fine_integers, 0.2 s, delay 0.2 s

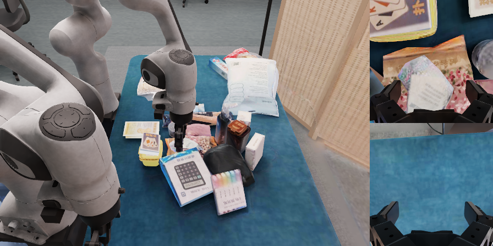R 234 -386 191, 0 0 -100, -2 100 0, 85. L 352 24 60, -1 0 -100, 5 100 0, 85. Camera 406 -653 770, -4 73 -68, 100 6 0
23395,-38636,19114,251,-31383,-38,8483,35237,2414,5961,-847,-31323,61,8460

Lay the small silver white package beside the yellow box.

23405,-38645,19121,251,-31383,-39,8498,35240,2790,5347,-799,-31349,59,8479
